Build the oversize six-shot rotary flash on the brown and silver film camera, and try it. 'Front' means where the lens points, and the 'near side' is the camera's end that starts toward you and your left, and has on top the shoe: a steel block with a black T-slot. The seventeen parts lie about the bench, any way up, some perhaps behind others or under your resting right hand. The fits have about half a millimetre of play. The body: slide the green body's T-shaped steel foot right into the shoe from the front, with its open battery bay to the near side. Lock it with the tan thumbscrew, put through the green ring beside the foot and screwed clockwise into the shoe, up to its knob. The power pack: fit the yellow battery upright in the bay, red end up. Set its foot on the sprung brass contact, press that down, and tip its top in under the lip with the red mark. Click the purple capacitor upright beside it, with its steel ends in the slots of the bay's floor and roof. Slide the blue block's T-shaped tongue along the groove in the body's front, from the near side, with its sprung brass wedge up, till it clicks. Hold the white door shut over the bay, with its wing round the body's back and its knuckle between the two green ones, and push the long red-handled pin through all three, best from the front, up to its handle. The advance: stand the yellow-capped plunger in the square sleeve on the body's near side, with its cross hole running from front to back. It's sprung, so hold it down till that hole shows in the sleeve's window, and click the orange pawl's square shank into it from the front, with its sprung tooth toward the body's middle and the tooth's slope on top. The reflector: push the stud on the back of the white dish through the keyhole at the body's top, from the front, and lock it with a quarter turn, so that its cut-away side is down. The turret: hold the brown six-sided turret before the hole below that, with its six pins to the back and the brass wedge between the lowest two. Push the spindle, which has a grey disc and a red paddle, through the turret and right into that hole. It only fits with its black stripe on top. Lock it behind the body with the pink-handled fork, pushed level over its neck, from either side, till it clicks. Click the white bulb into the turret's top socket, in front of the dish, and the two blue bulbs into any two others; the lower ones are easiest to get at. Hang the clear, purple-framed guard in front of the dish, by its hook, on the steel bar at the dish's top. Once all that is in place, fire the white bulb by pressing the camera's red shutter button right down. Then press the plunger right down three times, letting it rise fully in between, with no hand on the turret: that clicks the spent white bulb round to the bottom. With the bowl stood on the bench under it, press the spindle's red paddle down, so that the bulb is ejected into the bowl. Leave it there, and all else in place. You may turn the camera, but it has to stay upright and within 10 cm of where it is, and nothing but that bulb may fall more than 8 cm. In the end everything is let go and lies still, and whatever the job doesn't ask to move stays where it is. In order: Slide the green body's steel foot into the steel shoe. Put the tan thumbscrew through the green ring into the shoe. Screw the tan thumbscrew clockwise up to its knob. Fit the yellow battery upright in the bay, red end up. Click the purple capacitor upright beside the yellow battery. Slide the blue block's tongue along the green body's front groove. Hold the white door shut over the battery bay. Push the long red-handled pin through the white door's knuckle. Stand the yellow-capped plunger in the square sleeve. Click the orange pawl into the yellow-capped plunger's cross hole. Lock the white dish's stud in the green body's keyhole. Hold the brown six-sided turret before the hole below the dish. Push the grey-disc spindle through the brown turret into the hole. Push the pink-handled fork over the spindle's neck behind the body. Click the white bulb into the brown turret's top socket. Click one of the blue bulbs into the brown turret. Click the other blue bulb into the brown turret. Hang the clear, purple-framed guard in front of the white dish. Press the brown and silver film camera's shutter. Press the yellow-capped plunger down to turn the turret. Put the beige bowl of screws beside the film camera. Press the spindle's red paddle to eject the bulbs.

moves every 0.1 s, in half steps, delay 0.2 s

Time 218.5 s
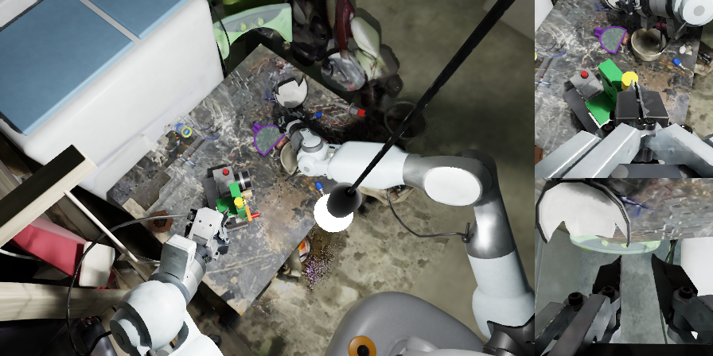C571 R508749400475552581406508466023e594657305 L474683295528567569593500463000e505644170

R495516526
R494512521501502499500
R496510519
R495510514501502499500
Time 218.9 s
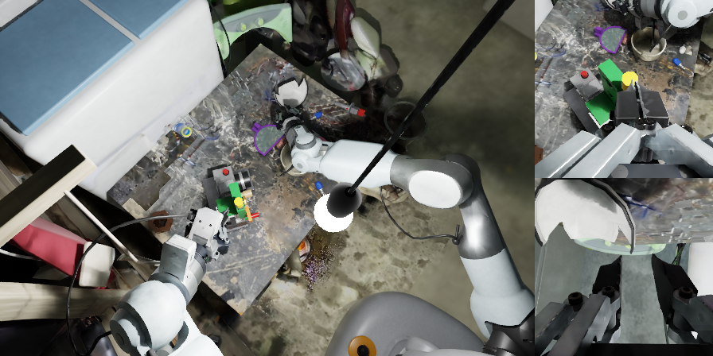C571 R507753405478552583406511468023e589662306 L474683295528567569593500463000e505644170

R498510514
R496508513503502497500
R498508514
R499506510
